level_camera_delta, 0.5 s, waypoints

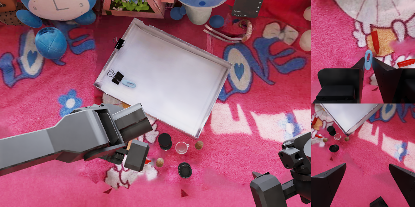R 233 560 15, -24 92 30, 92 11 38, 86. L -110 683 60, 0 100 0, 95 0 -30, 12. Camera 698, 0 97 24, 100 0 0

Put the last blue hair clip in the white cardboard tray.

R500500500500500500500 L503464505504500494495
